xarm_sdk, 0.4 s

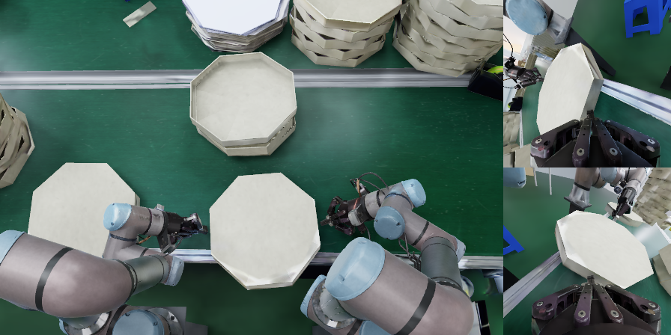R 341 -206 41, -8 68 -73, 84 44 32, 0. L 310 179 44, 7 -68 -73, -36 66 -65, 0. Camera 2 -7 1334, 38 3 -93, 2 -100 -2
right.set_servo_cartesian([341.3, -206.5, 40.7, 156.1, -37.4, 132.5])
right.set_gripper_position(0)
left.set_servo_cartesian([310.3, 179.1, 43.7, -138.1, -11.6, -161.5])
left.set_gripper_position(5)

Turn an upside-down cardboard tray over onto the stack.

right.set_servo_cartesian([340.6, -199.6, 40.3, 156.0, -37.5, 132.5])
right.set_gripper_position(3)
left.set_servo_cartesian([311.7, 173.4, 42.5, -138.1, -11.6, -161.5])
left.set_gripper_position(3)
